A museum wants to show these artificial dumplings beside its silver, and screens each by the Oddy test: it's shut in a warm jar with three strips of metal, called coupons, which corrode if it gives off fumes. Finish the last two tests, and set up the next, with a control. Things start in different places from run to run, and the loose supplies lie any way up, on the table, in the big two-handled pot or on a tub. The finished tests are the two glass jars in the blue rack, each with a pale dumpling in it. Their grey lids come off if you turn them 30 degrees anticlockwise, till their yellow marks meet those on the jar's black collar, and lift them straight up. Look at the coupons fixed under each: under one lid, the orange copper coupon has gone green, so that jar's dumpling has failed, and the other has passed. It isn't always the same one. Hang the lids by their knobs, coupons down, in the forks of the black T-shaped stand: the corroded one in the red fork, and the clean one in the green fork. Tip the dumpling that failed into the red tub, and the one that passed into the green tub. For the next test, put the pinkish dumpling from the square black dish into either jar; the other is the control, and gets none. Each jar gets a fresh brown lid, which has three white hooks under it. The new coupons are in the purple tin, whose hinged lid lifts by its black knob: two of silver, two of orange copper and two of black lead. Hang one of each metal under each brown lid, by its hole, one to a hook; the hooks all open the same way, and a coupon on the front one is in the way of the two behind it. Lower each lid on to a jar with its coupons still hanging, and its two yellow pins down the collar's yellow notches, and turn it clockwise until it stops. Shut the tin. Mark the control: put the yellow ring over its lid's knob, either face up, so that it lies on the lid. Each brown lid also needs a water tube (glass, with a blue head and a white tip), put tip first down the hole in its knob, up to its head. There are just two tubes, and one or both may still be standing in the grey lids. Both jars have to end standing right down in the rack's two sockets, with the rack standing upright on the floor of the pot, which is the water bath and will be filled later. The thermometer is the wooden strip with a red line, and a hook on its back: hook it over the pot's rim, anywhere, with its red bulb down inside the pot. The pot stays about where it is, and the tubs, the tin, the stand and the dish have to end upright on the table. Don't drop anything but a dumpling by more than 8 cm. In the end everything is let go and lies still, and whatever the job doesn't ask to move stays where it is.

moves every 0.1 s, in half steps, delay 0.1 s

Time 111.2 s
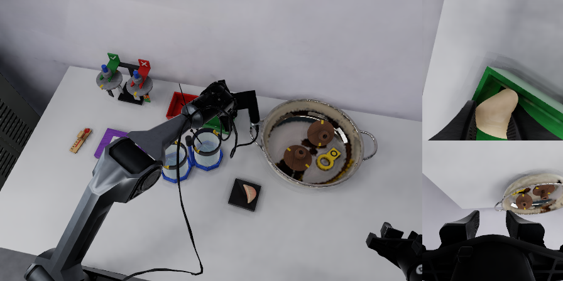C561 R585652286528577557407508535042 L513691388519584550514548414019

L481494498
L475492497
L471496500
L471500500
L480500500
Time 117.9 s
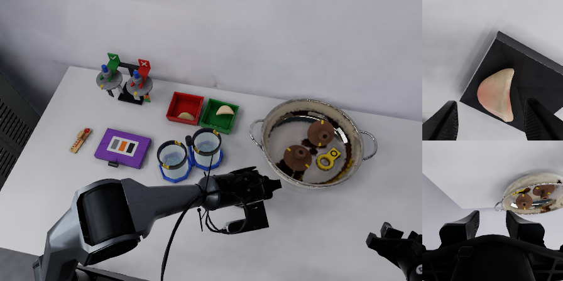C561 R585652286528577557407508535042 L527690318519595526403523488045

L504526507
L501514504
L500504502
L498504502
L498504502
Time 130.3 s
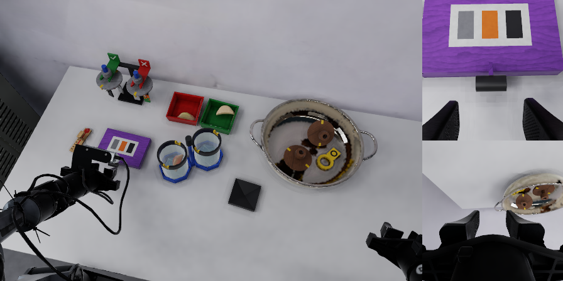C561 R585652286528577557407508535042 L428686335515575564597503474043

L505510515
L507510515
L508512517
L508514517
L508516519
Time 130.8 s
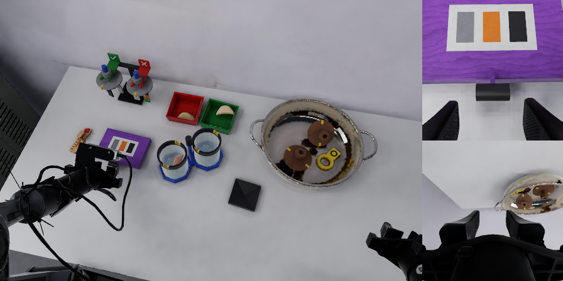C561 R585652286528577557407508535042 L428689338515576564597502474044

L508518519
L507518521
L507520521
L505512515
L506504509
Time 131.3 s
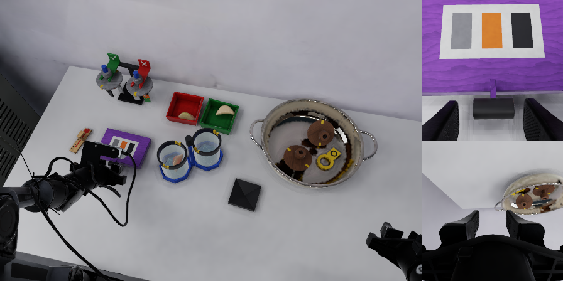C561 R585652286528577557407508535042 L429693342515576563597502474044

L503498505
L503498503
hold
hold
hold
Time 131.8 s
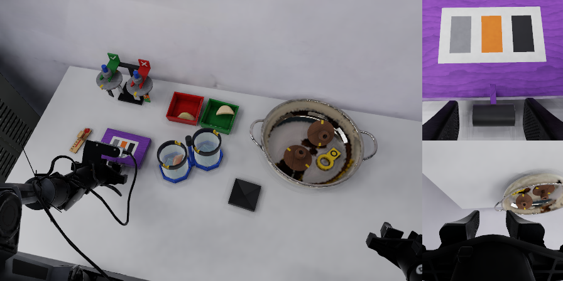C561 R585652286528577557407508535042 L429693342515575564597502474044

hold
L502500500502500500495
L502500500502500500495
L502500498500500500492
L499502496498500500492
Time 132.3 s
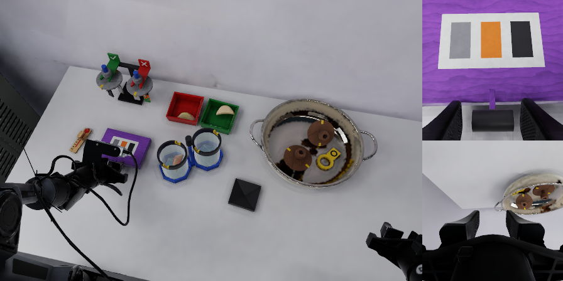C561 R585652286528577557407508535042 L430693343515574565597503474038

L499504494498500500492
L499504494498500500492
L499502494498500500492
L499502496498500500492
L499502496498500500492
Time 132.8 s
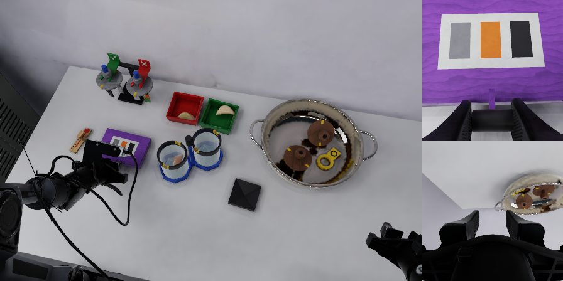C561 R585652286528577557407508535042 L430693343515574565597503474026

L499502496498500500495
L499502496498500500495
L499502496500500500506
hold
L500498498
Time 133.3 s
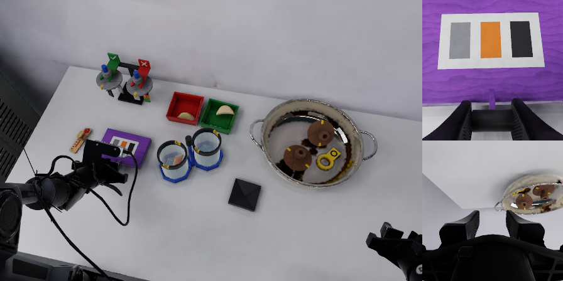C561 R585652286528577557407508535042 L430693343516574565597503474026

L500494498
L501470504508500498500
L502446510516500497500
L507424525523500493500
L512412538527500492500
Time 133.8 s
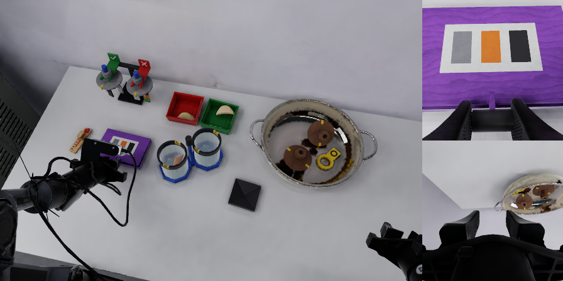C561 R585652286528577557407508535042 L430688343516572568597503474026

L516412556529500492500
L519410570533500491500
L523416587535500490500
L528420598537500490500
L529434606539500490500
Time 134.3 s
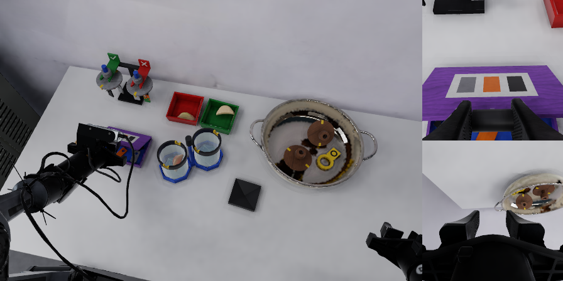C561 R585652286528577557407508535042 L433673355519557580597502475026

L529454606535500490500
L529480604533500491500
L528498600529500492500
L522510581525500494500
L518518564520500496500
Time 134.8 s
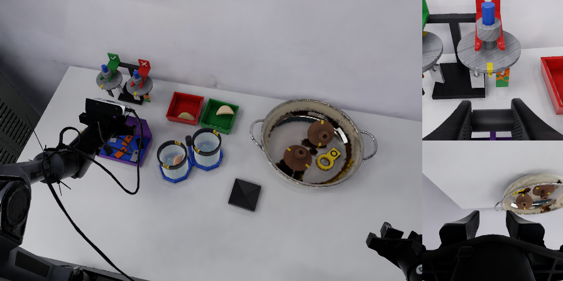C561 R585652286528577557407508535042 L439668375523536590597501474026

L510516537510498500500
L504512520
L502510508
L501510504
L501508504
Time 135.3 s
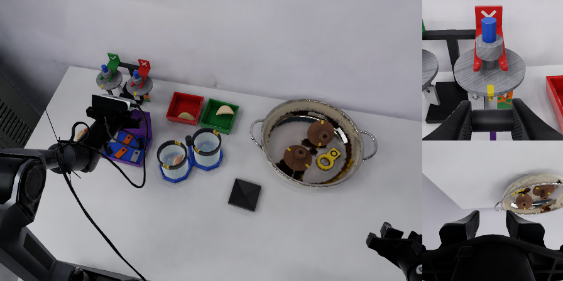C561 R585652286528577557407508535042 L440669379523531592597501475026

L501508504
L500508502
L500508500
L500506500
L500506500
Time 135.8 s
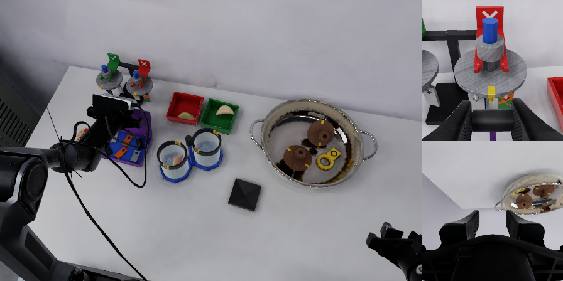C561 R585652286528577557407508535042 L440670379523531592597501476026

L500506498
L500504498
L500504498
L500504498
L500504498
L500504498
L500504498
L500504498
L500504498
R487508517495494503500 L500504498500502500518
R476514532489488506500 L500504498500502500518
R457524558482486510500 L500498500502500498511
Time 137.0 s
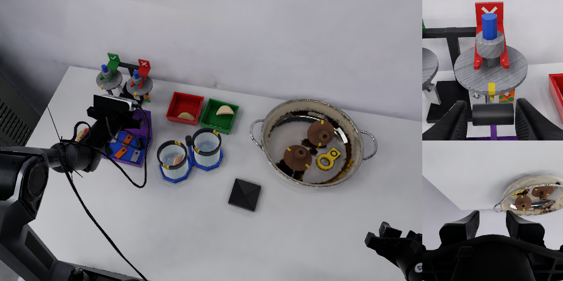C561 R583654287526579556406507533042 L440671379522532592597503475037

R448524579478486511500 L500494502
R434532600479498507500 L497490486
R427538614482508502500 L494484473
R425540619493522495500 L488478454
R429538618502530491500 L484472444
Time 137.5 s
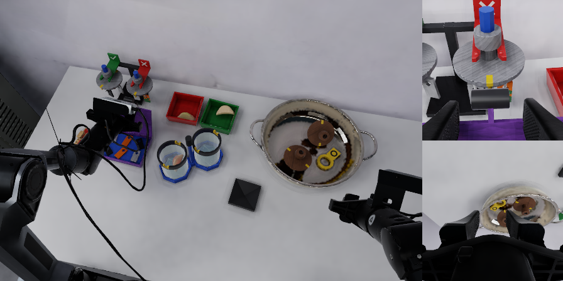C561 R570662303518589541404506528042 L440671376523533591597503474043

R432538619514536491500 L479460439500494500500
R433538623523538491500 L477442442500490502500
R436542622529538494500 L475434434493486508500
R440544621532534495500 L473434424488484513500
R461540603526528496500 L474436418482484512500
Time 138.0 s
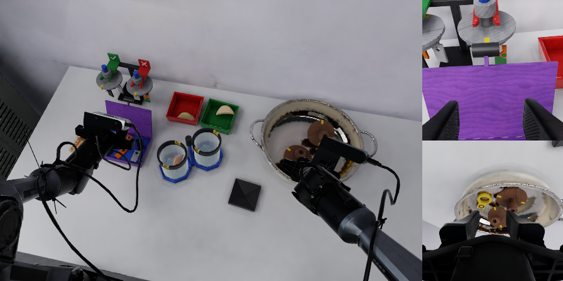C561 R556676330535584542416509553042 L436667359517544588597509477043

R477536585518520498500 L476438417477484509500
R492518549512512497500 L478442417472486502500
R497502525507506496500 L482440416469486497500
R500490510505502497500 L486434417473488489500
R500486508 L490434416477490487500
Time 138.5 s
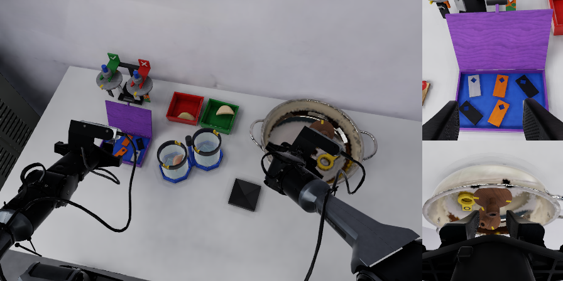C561 R553682340539581544421505561042 L431660341506564577598512482043

R501488504 L492438426488492484500
R501488504 L492440434499492484500
R501490504 L496448464506494489500
R502492502 L502456489510496492500
R502494500 L504462507512496491500
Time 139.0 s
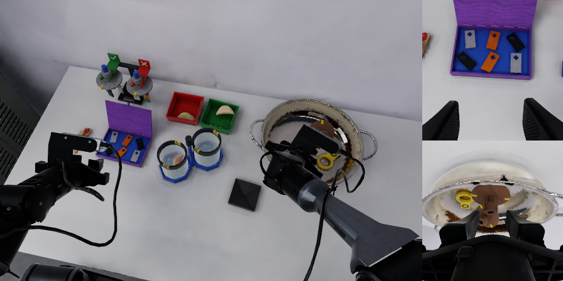C561 R553681341539580545421505561042 L429655326507574567599505484043

L503462514515496493500
L503462514515496493500
L503462514515496493500
L503468512511496494500
L502480510507498496500
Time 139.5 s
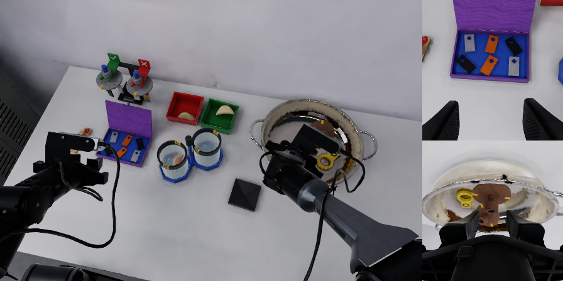C561 R553681341540580545421506561042 L429653327508572569599504484043

L501488506505498497500
L501494504
hold
hold
hold
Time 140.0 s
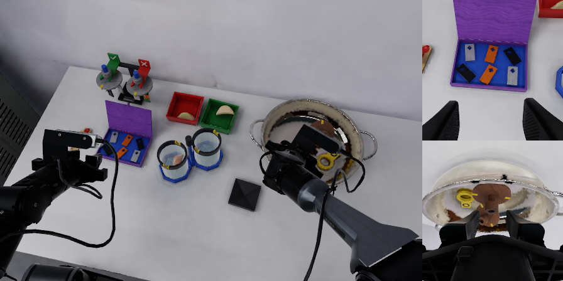C561 R553681341540580545421506561042 L430651328508569572599503485043

hold
R506510509
R514522515
R520534524
R520544528
R520546528
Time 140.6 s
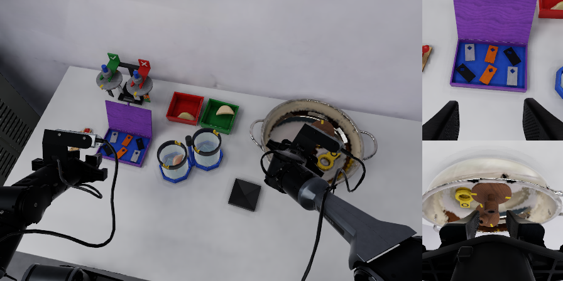C561 R554683343540579546421505561042 L430651328508569572599503486043

R518544527
R511532520
R507520513
R502512508
R501510504
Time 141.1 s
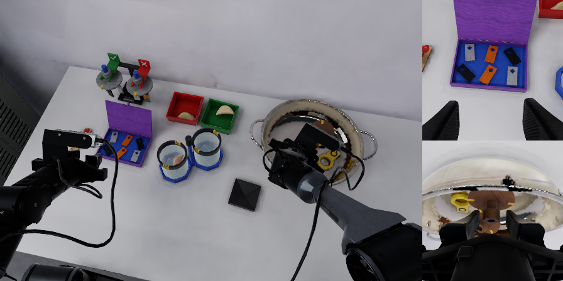C561 R557687346540579546421505561042 L430651328508569572599503486043

R503512503
R503512503
R503510503
R500506502
hold
hold
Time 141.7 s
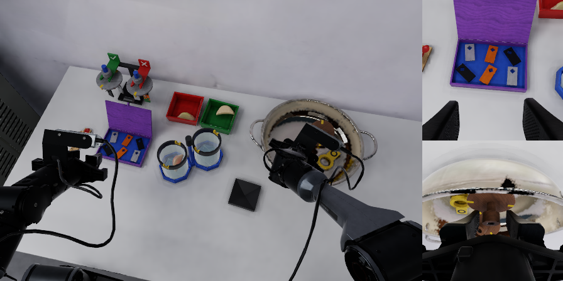C561 R557689347540580545421505561042 L430651328508569572599503486043

hold
R500500500500500500460
R500500500500500500460
R500500500500500500472
R500500500500500500474
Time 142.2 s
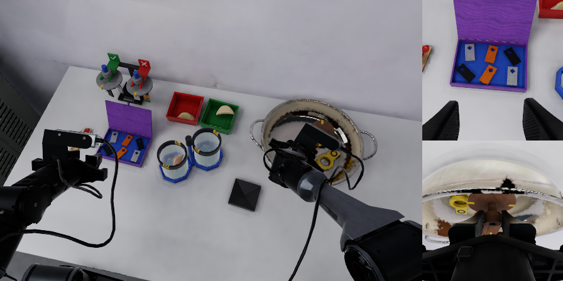C561 R557689347540580545421505561027 L430651328508569572599503486043

R500500500500500500474
R500500500500500500474
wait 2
R500498500
R500496498
R500478498
R500460498
R501440496499498504490
R501424494499498506490
R497418488492490510490
